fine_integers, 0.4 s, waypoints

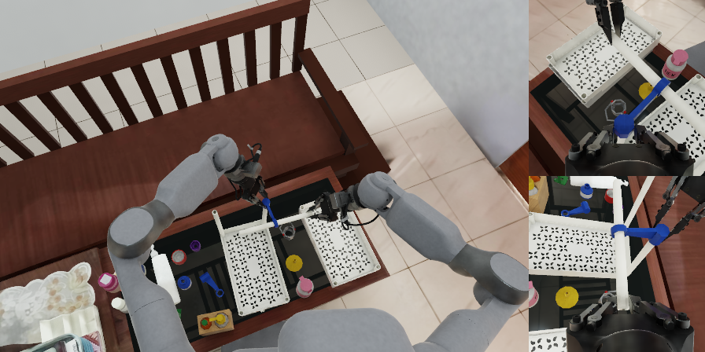R 503 -96 277, 10 53 -84, 94 22 25, 15. L 553 45 268, -18 -41 -89, -91 42 -1, 26. Camera 65 52 1461, 44 -1 -90, -3 -100 -1
50287,-9607,27697,-16653,-22491,-7418,1530,55260,4527,26805,14729,-23046,3630,2587

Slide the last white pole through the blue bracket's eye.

49339,-6149,27625,-16553,-22499,-7434,0,55227,4533,26793,14723,-23058,3620,0
